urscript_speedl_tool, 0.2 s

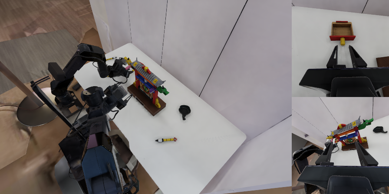R -95 564 431, 52 24 82, 64 52 -57, 69. L -122 865 845, 58 51 63, 74 -2 -67, 37. Camera 900, 0 82 57, 100 0 0

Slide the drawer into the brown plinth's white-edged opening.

speedl(in_tool([0.000, 0.000, 0.000, 0.00, 0.00, 0.00]), a=5) # right
rq_move(71) # right
speedl(in_tool([-0.002, 0.000, 0.005, 0.00, 0.00, 0.00]), a=5) # left
rq_move(156) # left
